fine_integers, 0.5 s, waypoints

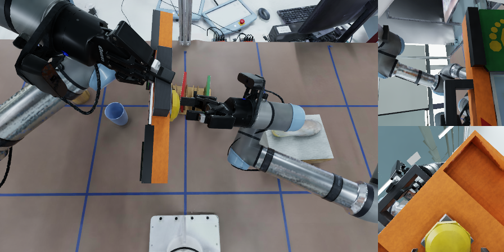R 390 -2 416, 0 97 23, 74 16 -65, 83. L 380 29 548, -33 -90 -30, 10 28 -95, 15. Camera 191 -3 820, 35 -2 -94, -2 -100 2
38974,-169,41577,-12506,-5590,-7041,8267,37966,2878,54850,-4113,-23405,17225,1536

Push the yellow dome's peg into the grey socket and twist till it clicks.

38905,-4821,43716,-12475,-5623,-6988,8717,37989,2861,54858,-4085,-23407,17231,0
